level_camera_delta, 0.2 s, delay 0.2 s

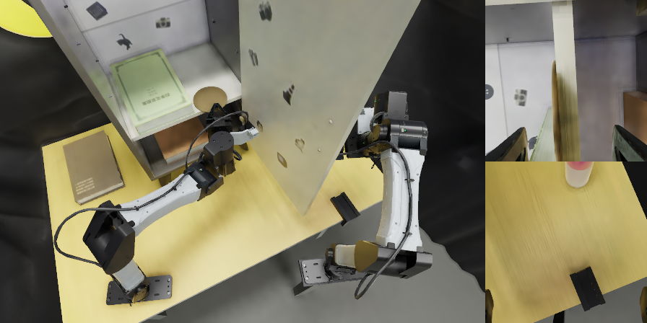R 297 669 425, -5 89 45, 100 2 7, 98. L -84 645 531, -14 3 99, -3 100 -3, 57. Camera 971, -1 87 50, 100 2 0

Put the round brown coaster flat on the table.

R500500500500500500501 L498492500502500499467
